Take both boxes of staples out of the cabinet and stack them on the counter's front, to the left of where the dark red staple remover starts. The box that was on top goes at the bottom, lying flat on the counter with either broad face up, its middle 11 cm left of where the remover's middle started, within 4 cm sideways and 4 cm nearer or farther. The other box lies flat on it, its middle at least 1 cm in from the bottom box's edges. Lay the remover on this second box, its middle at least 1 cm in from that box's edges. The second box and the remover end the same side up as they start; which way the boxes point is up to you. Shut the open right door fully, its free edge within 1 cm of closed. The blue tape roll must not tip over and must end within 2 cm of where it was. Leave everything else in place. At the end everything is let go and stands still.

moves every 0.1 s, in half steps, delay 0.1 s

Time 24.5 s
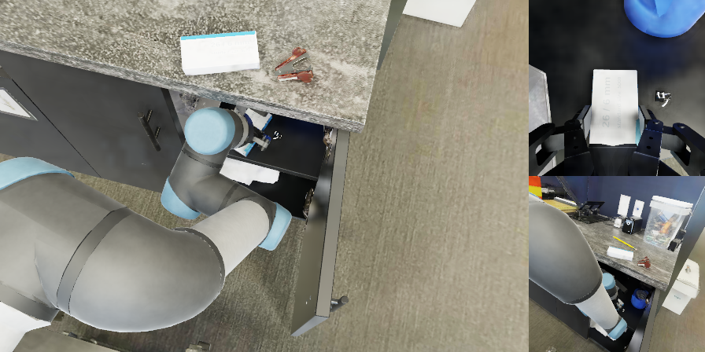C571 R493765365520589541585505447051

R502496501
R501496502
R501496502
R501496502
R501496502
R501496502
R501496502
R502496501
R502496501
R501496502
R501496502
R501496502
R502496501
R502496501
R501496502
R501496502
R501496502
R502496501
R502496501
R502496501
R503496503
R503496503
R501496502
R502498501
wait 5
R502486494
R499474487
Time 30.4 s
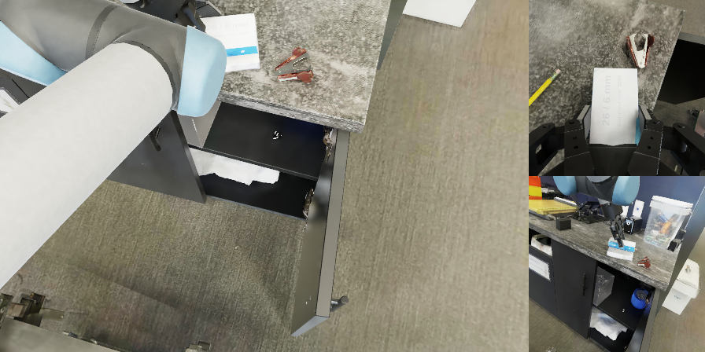C571 R484660353545589510512505401051

R497524503
R498516501
R498510501
R498510501
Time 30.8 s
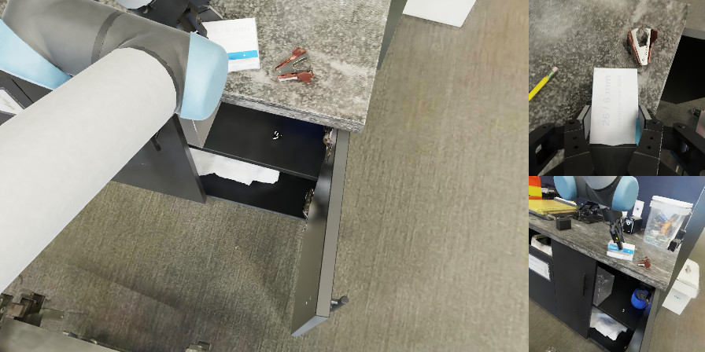C571 R484662353545589510512505401051

R498510501
R498508499
R496508499
R498506499
R498506499
R498506499
R498504499
R498506499
R498504499
R498504499
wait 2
R500508500
R500512500
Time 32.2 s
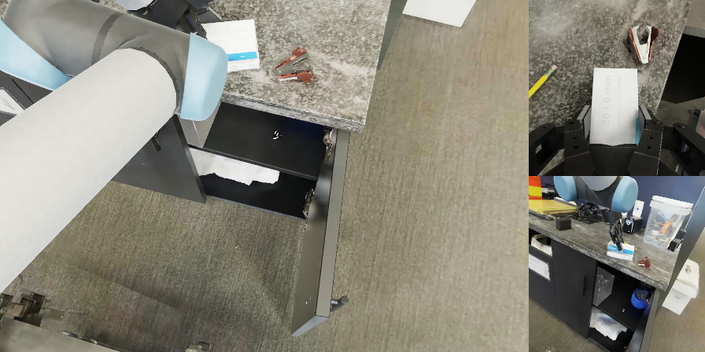C571 R484663353544589510512505401051

R500510500500500500522
R500506500500500500522
R500502500500500500522
R499502498500500500514
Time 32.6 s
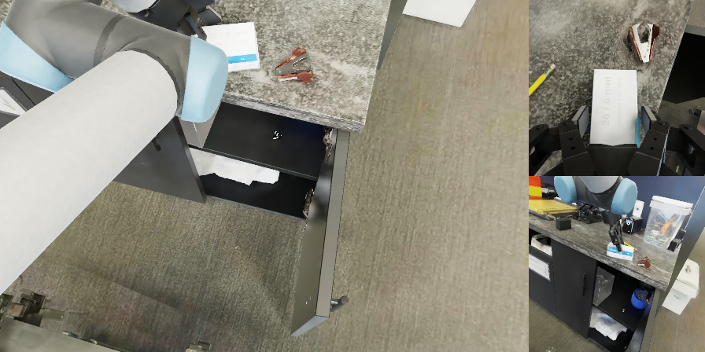C571 R484664353544589510512505401065

R499502498
hold
hold
hold
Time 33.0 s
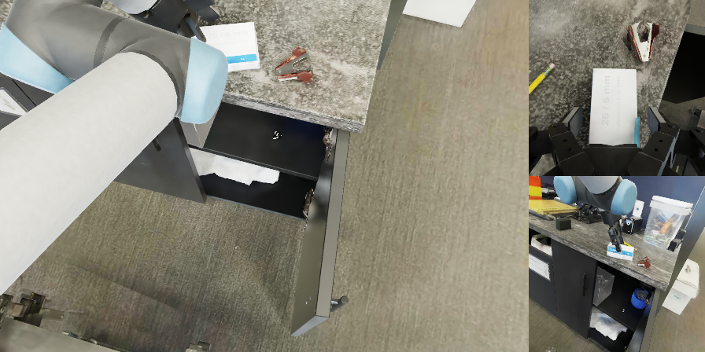C571 R484665353544589510512505401073

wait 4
R500472500
R502444501
R537438493496496514500
R573452484493494525500
R613482474490490537495
